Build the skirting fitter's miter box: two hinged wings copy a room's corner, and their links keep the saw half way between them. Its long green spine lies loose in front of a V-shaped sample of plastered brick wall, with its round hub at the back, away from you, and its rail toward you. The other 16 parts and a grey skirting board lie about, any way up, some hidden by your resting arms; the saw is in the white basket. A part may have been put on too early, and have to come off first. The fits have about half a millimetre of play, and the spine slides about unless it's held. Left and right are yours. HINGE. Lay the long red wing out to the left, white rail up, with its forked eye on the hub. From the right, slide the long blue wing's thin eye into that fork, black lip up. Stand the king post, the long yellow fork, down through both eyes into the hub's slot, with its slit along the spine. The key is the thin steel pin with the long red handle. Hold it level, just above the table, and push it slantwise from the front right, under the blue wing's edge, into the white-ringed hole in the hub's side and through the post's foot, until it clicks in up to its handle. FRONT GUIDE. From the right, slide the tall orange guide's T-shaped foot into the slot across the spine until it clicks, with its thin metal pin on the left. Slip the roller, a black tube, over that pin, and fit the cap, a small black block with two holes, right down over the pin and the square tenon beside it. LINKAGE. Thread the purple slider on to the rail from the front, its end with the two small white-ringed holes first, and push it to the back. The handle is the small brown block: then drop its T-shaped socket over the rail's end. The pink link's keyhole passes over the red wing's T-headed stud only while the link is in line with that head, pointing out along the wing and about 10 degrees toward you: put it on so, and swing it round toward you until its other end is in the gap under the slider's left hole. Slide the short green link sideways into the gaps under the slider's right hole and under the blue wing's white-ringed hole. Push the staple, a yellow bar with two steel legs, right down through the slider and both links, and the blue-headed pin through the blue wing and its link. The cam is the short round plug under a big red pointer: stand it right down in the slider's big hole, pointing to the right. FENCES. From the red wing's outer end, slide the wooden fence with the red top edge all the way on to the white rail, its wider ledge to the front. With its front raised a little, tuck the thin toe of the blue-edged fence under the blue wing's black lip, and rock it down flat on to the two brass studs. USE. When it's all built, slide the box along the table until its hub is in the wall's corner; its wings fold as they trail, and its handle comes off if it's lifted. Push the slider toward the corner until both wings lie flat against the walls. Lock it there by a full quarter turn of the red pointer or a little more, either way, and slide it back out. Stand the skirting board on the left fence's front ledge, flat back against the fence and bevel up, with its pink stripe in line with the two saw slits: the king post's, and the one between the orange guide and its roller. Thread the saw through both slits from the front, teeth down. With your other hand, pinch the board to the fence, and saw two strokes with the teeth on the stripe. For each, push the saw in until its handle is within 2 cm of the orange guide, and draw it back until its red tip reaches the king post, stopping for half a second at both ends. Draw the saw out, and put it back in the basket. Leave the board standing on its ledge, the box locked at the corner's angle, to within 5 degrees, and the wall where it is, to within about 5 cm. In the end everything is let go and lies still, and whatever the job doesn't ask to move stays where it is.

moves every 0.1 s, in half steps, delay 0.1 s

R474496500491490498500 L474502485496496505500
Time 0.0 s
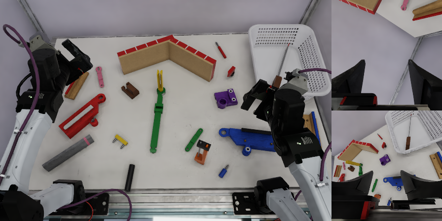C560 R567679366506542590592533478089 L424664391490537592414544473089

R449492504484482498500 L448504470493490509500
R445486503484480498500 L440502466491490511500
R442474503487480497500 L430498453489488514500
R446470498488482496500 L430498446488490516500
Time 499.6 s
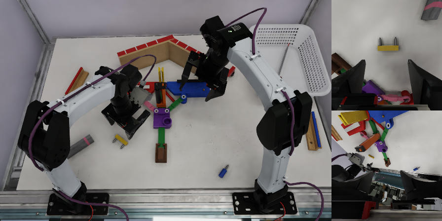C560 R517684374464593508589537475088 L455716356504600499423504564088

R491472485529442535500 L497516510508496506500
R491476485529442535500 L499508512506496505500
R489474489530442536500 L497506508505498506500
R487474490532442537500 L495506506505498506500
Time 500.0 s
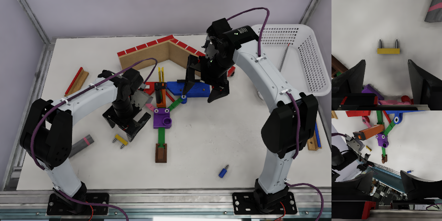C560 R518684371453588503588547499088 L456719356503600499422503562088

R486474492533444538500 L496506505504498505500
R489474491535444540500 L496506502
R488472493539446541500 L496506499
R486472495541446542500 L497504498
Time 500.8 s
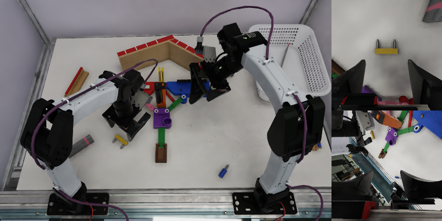C560 R520684368434575496565560547088 L455720357501600501421500561088

R483472502547454547500
R480472503549454548500
R480474503549456548500
R481472505550458549500
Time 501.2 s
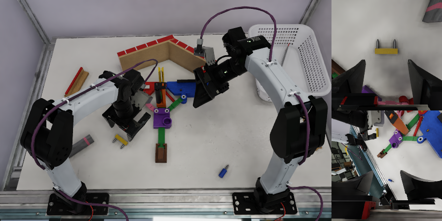C560 R520685368425566493546559567088 L455720357501600501421500561088

R479474507553460549500
R481474508553462549500
R481476508555464550500
R481476511556466551500
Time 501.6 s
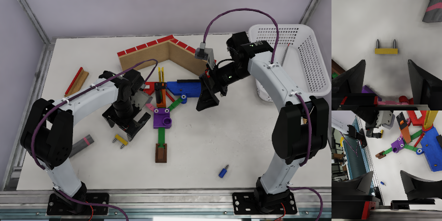C560 R520687368419558491528552581088 L455720357501600501421500561088

R481484511556468551500
R480488513558470552500
R479510514555474550500
R481528515553476549500
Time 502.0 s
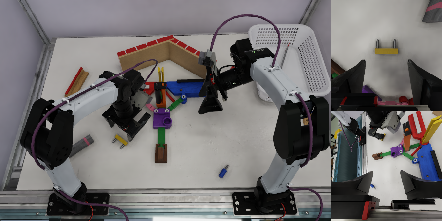C560 R520691369411545489507536593088 L455720357501600501421500561088

R481520515544482541500
R482526517534488534500
R483532515525492527500
R485544509516494522500
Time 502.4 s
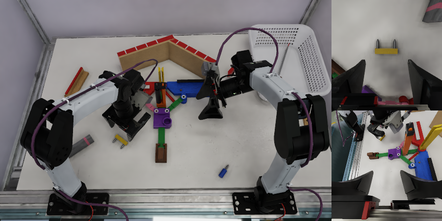C560 R519698369408538490498522597088 L455720357501600501421500561088

R487540507511494521500
R488532506510494520500
R488520503508496519500
R487512500508496519500
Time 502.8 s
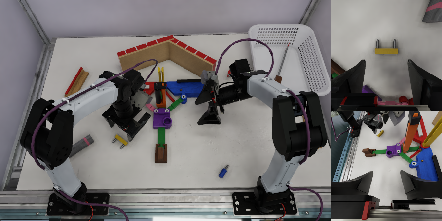C560 R519707369408537490496518598088 L455720357501600501421500561088

R488508499505496519500
R488504499504496518500
R488504499501496518500
R490506497501496518500
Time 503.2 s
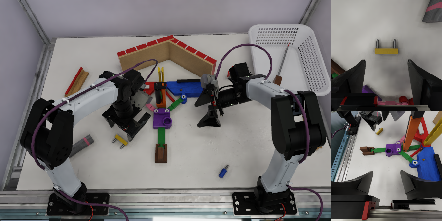C560 R519711369407536491496516599088 L455720357501600501421500561088

R489506494501496518500
R489500494501496518500
R490494497501496518500
R488488499501496518500
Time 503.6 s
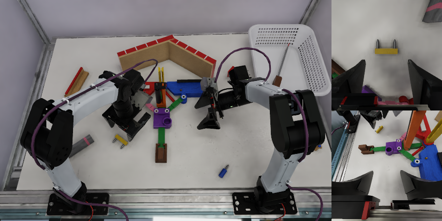C560 R519714369407536491496516599088 L455720357501600501421500561088

R490488497499496517500
R490486497499496517500
R490486497499496517500
R491488495501496516500
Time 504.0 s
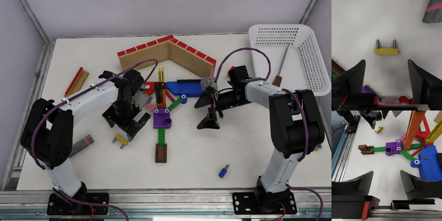C560 R519714369407535491496515599088 L455720357501600501421500561088

R492488497500498513500
R495490496500498510500
R496492499
R498494499
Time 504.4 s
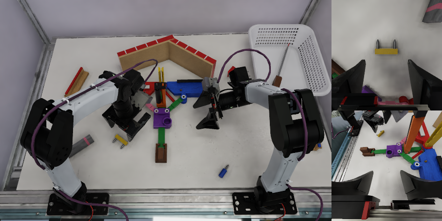C560 R518712368405529490494515599088 L455720357501600501421500561088

hold
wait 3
L498516503502500501500
L496528505503500502500
L495536506
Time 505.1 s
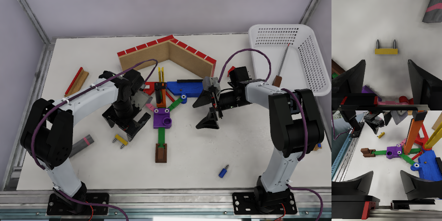C560 R518712368405528489493514599088 L455720357501600501421500561088

L495540504
L496536505
L498530503504502501500
L499522504
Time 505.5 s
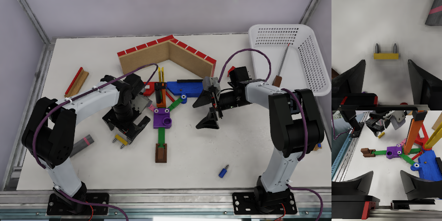C560 R518712368405528489493514599088 L454724356499600500421499561088

L499522504
L498524503502502501500
L496522502
L496522499
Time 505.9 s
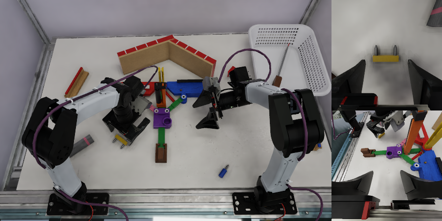C560 R518712368405528489493514599088 L454726355499600501421499561088

L496520499499502502500
L497516500
L499512502
L500510503
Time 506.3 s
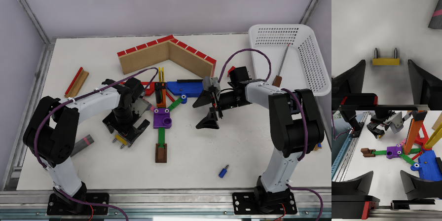C560 R518712368405528489493514599088 L453728354498600499421499562088

L500508503
L499508504
L499506502
L499504502
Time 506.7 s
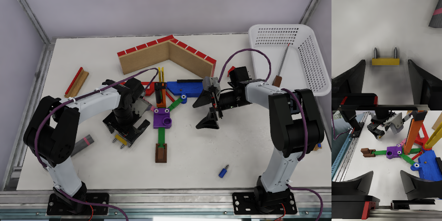C560 R518712368405528489493515599088 L453728355499600500422499562088

hold
hold
hold
L500500497500498500460
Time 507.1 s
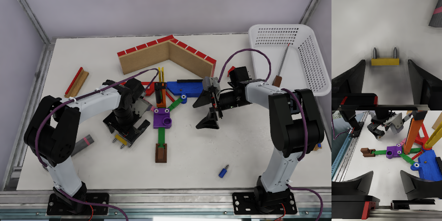C560 R518712369405528489493515599088 L453729355499600500422499562088

L500500497500498500460
L500500497500498500460
L500500500500498500460
L500500500500500500460
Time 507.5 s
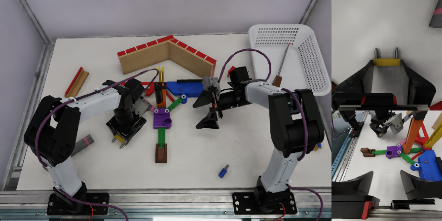C560 R518712369405528489493515599088 L453729355498600500422499562054

L500500500500500500460
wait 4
L500482500
L500464500
L499440482
L498418466
L509414482518498499490
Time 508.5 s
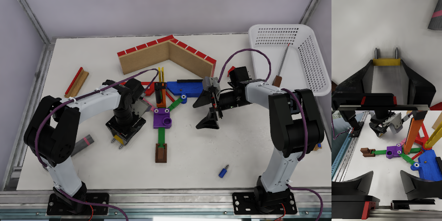C560 R518712369405528489493515599088 L453729354498600499422499562054

L522420504536498500490
L531442534548496500490
L537460557553492500490
L544468574558490497490
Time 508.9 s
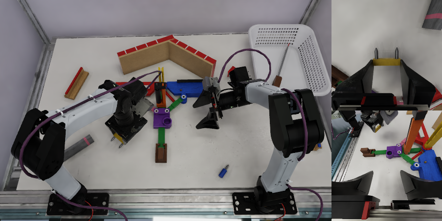C560 R518712369405528489493515599088 L455718352497599511424490564054

L548470582560488494490
L554464584564486489490
L559456584567484486490
L563446582567482481490
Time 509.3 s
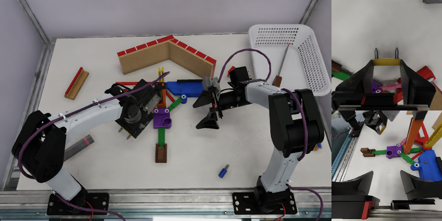C560 R518712369405528489493515599088 L462717361496594534423475559054

L566438581568482477490
L566430579568480474490
L565424576569478470490
L566416569567476466490
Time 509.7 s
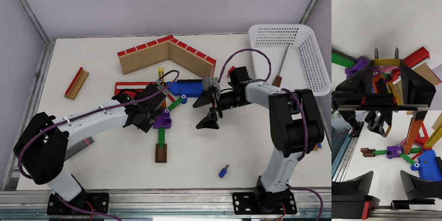C560 R518712369405528489493515599088 L469715368498584554421466550054

L565412563567476463490
L564408555563474461490
L562404551563474458490
L558404542561472454490
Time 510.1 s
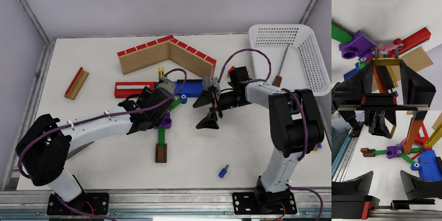C560 R518712369405528489493515599088 L480708375503565576414463535054

L555404537558472451490
L548408530555472449490
L546410525554472446490
L539422518551470444490
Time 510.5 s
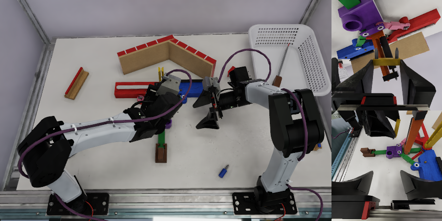C560 R518712369405528489493515599088 L488700378505546589406471520054

L535428514550470442490
L519468517540474448490
L506506522535476454490
L490536523524482466490
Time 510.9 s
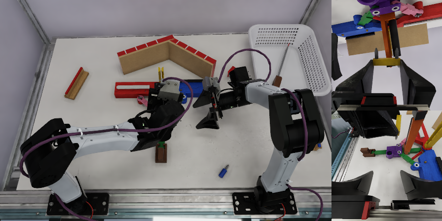C560 R518712369405528489493515599088 L493695378504529596401485509054

L487534523519486472490
L490516523515490474490
L493490525515492474490
L496490522514492478490
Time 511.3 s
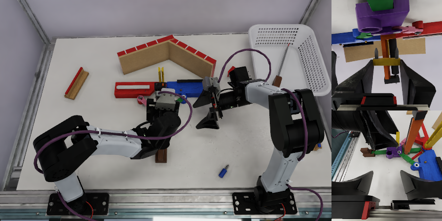C560 R518712369405528489493515599088 L491707379502523597400491504054

L498496519511494483490
L501504516508494486490
L497504513507494488490
L497500513507494488490
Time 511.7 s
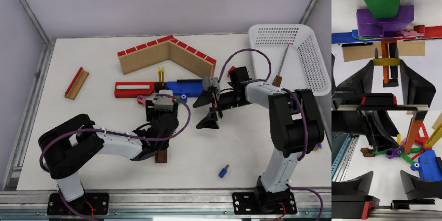C560 R518712369405528489493515599088 L491710380502521598400495503054

L497496513507494488490
L497494513507494488490
L497496513507494488490
L497496513506494489490
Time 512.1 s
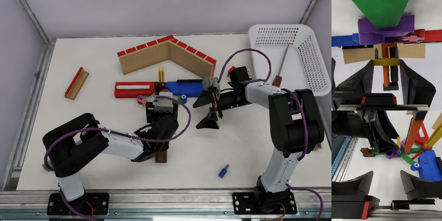C560 R518712369405528489493515599088 L491712380502521598400495503054

L497496513506494489490
L497490513506494489490
L497486513506494489490
L495486514506494489490
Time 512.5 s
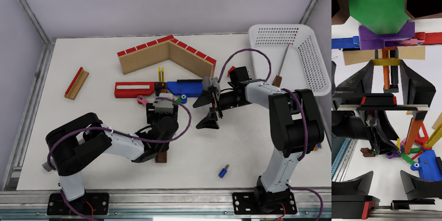C560 R518712369405528489493515599088 L491713380502521598400495503054

L495486514506494489490
L495486514506494489490
L496488512506496492490
L498492506505496494490
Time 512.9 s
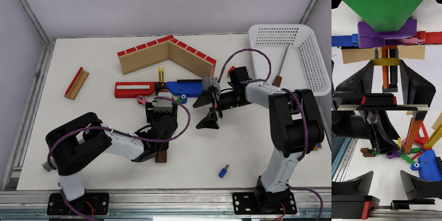C560 R518712369405528489493515599088 L491713381502520598400497502054

L500494503
hold
hold
hold
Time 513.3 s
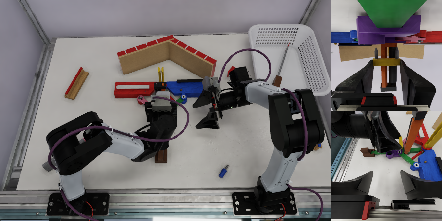C560 R518712369405528489493515599088 L490711382500518598400500500054

hold
L498496496
L495492494502498501490
L495492494
L496490495
L501492496
L502496494
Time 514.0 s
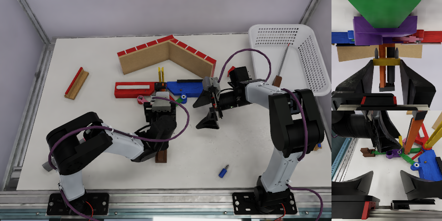C560 R518712369405528489493515599088 L489711381499517598400499499054

L504498495
L504500495
L504500495
L504504495
L502504494
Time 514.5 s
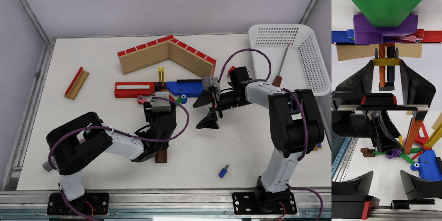C560 R518712369405528489493515599088 L489711382498517599400500498054

L504504495
L502504494
L504504495
L504504495
L504502495
hold
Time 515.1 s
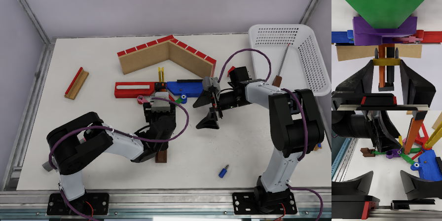C560 R518712369405528489493515599088 L489712381498517599400500498054

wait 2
L502496497
L504492495497502500490
L504492495
L502492497
L503492500
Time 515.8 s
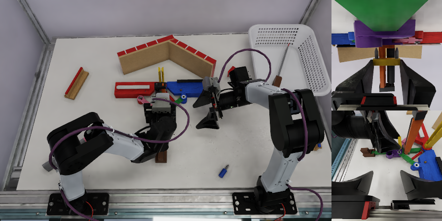C560 R518712369405528489493515599088 L489712381499518598400499499054

L504492501
L504492501
L504494501
L504496501
L504498501
L504496501
L504496501
L504496501
L504496501
L504498501
L504496501
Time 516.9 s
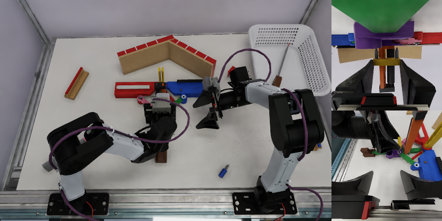C560 R518712369405528489493515599088 L489713381499518598400499499054

L504496501
L503496500
L503498500
L503498500
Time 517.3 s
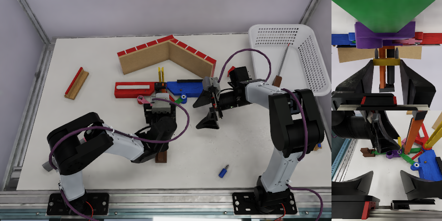C560 R518712369405528489493515599088 L489713381499518598400500499054

L503496500
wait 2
L503498502
L503498502503502500490
L503502502
L503504502
L502508501
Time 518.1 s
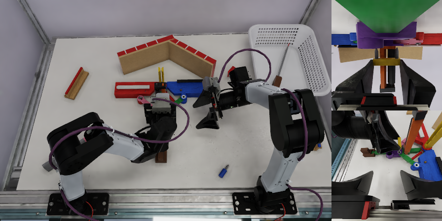C560 R518712369405528489493515599088 L490713381500518598400500500054

L502514501
L500518500
L497522500
L497520500
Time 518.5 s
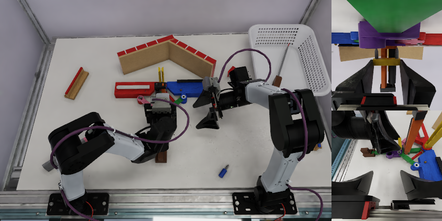C560 R518712369405528489493515599088 L490713381500517598400501500054

L497520500
L496520499
L496518499
L496516499
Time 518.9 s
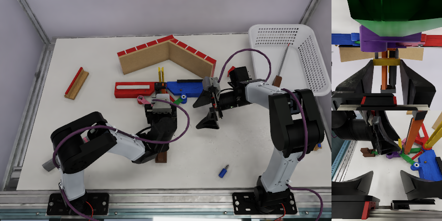C560 R518712369405528489493515599088 L490713381500517599400502500054

L494516498
L494518498
L494516498
L494516498
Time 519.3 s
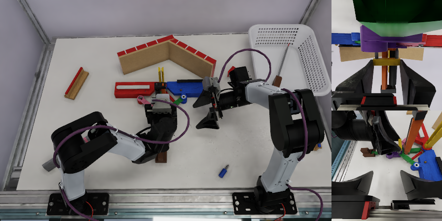C560 R518712369405528489493515599088 L491713381500516599400503500054

L492516497498500506490
L492516497497500508490
L492516497495500506490
L494516498495500506490
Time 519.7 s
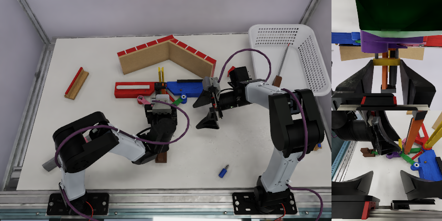C560 R518712369405528489493515599088 L491713381501515599400503500054

L494516498495500506490
L495516496495500506490
L495508496495500506490
L495500496495500506490
L494494498495500506490
L494486498494500505490
L496478499494500505490
L498472499
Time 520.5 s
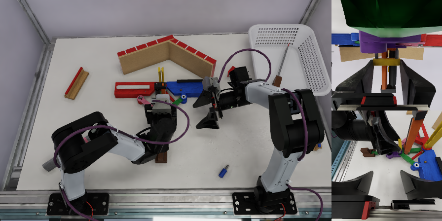C560 R518712369405528489493515599088 L490714381500517598400500500054

L505464504
L508454506505498491490
L508454509507496488490
L510454510508496486490
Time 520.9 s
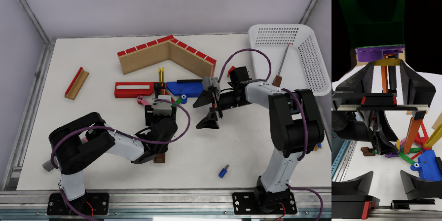C560 R518712369405528489493515599088 L489716379501522598400494502054

L510456510508496486490
L510458510508496486490
L510460510508496486490
L510462510508496486490
L510462510508496486490
L510462510508496486490
L510462510508496486490
L510462510508496486490
L510462510508496486490
L510462510507496488490
L508464509507496488490
L508466509507498488490
L508472506506498489490
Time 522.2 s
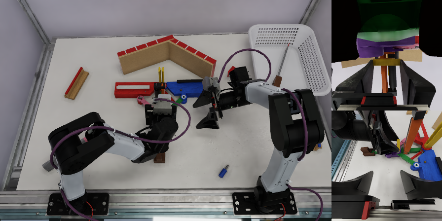C560 R518712369405528489493515599088 L489715380500521598400495501054

L505484504505500494490
L503492502
hold
hold
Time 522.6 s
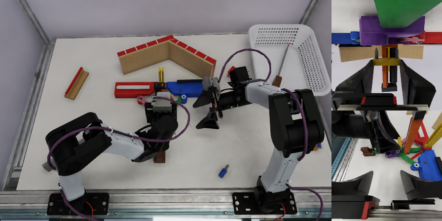C560 R518712369405528489493515599088 L490712381500519598400500500054

hold
L497506500
L497506498
L497508498
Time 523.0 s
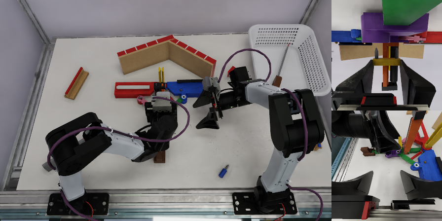C560 R518712369405528489493515599088 L491711381500518598400501500054

L497508498
L496508499
L497508498
L494504495
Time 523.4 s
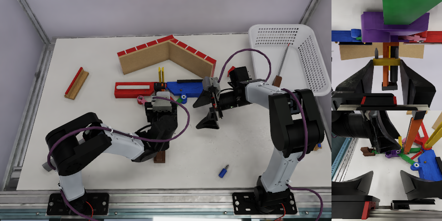C560 R518712369405528489493515599088 L491711381500518598400501500054

L493500492499502502490
L490496490
L489492489500504500490
L493490489
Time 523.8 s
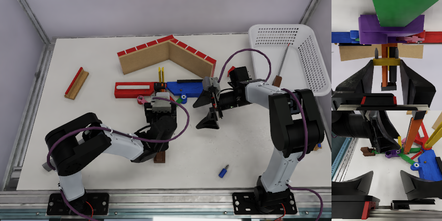C560 R518712369405528489493515599088 L490711380500518598400500500054

L498492493
L501498496
L501502496
L502504497
